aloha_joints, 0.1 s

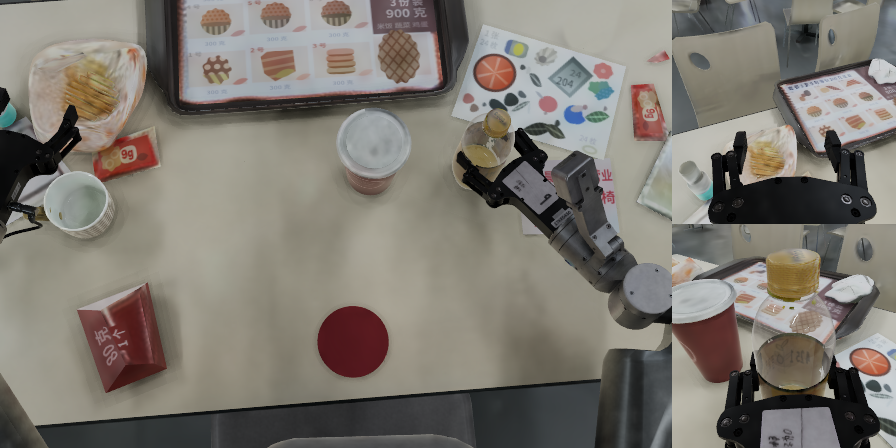R joints -15 11 13 -105 8 8 47, 449 -186 99, 79 60 -13, 60 -80 -1, 55. L joints 4 15 -30 -125 -4 48 -47, 466 321 244, 93 -28 -26, -29 -96 -2, 70. Camera 113 17 1078, 25 -1 -97, -5 -100 0
[0.072, 0.257, -0.524, -2.182, -0.072, 0.845, -0.814, 1.00, -0.254, 0.193, 0.220, -1.825, 0.146, 0.139, 0.825, 0.79]

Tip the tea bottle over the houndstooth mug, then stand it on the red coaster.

[0.072, 0.257, -0.524, -2.182, -0.072, 0.845, -0.814, 1.00, -0.246, 0.210, 0.248, -1.954, 0.170, 0.270, 0.824, 0.66]
